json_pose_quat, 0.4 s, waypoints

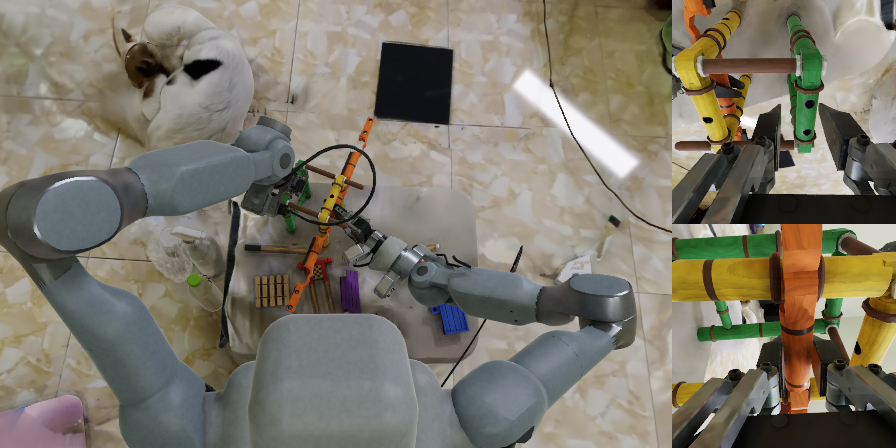R 482 5 123, 66 75 1, 0 -1 100, 20. L 486 86 207, 24 -8 -97, 38 92 1, 30. Camera -4 -2 1285, 35 -1 -94, -1 -100 0
{"right": {"position": [0.482, 0.005, 0.123], "rotation": [0.248, 0.248, 0.659, 0.665], "gripper": 0.020}, "left": {"position": [0.486, 0.086, 0.207], "rotation": [0.125, 0.194, 0.973, -0.018], "gripper": 0.030}}

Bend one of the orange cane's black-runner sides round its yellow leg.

{"right": {"position": [0.484, 0.007, 0.123], "rotation": [0.249, 0.248, 0.659, 0.665], "gripper": 0.008}, "left": {"position": [0.478, 0.086, 0.209], "gripper": 0.031}}
